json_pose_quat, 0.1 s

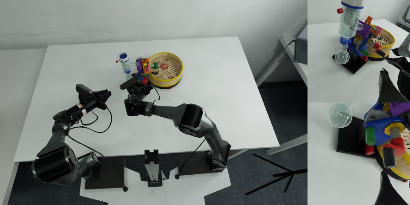R 357 35 129, 77 -19 -61, 20 -84 51, 29. L 296 200 205, 68 -68 -27, -64 -74 22, 15. Camera -144 -4 924, 46 -1 -89, -6 -100 -1
{"right": {"position": [0.357, 0.035, 0.129], "rotation": [0.200, 0.874, 0.203, 0.395], "gripper": 0.029}, "left": {"position": [0.296, 0.200, 0.205], "rotation": [0.293, 0.769, -0.215, 0.526], "gripper": 0.015}}

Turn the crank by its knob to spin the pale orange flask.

{"right": {"position": [0.345, 0.036, 0.131], "rotation": [0.194, 0.875, 0.200, 0.395], "gripper": 0.030}, "left": {"position": [0.295, 0.200, 0.205], "rotation": [0.293, 0.768, -0.216, 0.527], "gripper": 0.016}}
